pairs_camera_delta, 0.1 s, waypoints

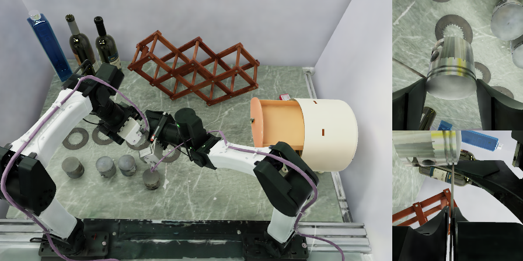R -150 -46 889, -88 -24 41, -26 -46 -85, 2. L -228 -15 893, 30 42 85, -58 79 -19, 59. Camera 944, 4 -52 -85

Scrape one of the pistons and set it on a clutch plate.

R: position x=+0 y=-1 z=+0 rotation rx=-0.1 ry=-0.3 rz=+0.0 grip=-2 | L: position x=+3 y=-2 z=+1 rotation rx=+0.2 ry=+0.6 rz=+0.1 grip=-41
